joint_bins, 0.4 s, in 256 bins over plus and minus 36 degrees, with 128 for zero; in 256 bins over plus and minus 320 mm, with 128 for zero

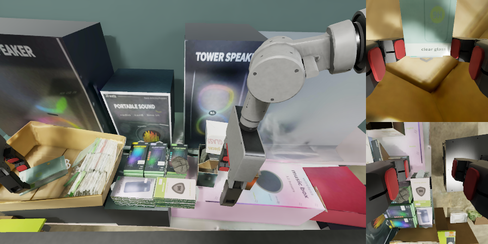R joints 34 91 143 87 132 -62 -18, 407 -162 259, 0 0 -100, -99 13 0, 106. L joints -140 -43 126 -50 -56 89 65, 524 745 77, -2 1 -100, -85 -53 1, 83. Torso joints 553. Base. Camera 133 1 803, 74 -2 -67, -1 -100 2

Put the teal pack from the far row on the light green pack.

128 128 128 128 128 128 128 255 128 127 128 130 128 126 129 159 128 128 128 128
